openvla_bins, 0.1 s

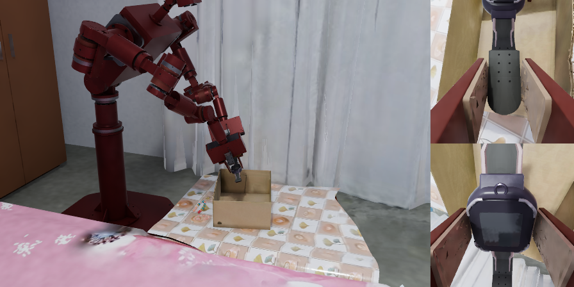R 81 94 1834, 37 73 58, -92 35 16, 43. L 76 39 1920, 27 93 -24, -95 30 12, 21. Camera 905, 0 -94 -34

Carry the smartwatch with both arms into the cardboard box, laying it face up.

130 131 129 129 129 126 111 130 132 128 128 129 127 47
